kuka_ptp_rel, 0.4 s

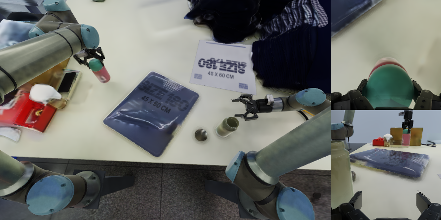R joints 48 -61 117 -78 -45 17, 430 -353 62, 1 97 -26, 100 -1 0, 88. L joints 81 -70 90 -110 -90 -29, 627 432 171, -1 0 -100, -35 94 0, 71. Camera 82 -6 751, 43 4 -90, 4 -100 -3

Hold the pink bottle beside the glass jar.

R: GRIP(87.5)
L: PTP_REL {A1 -7.65, A2 -4.33, A3 -2.25, A4 6.55, A5 0.02, A6 -7.66}
L: GRIP(40.2)
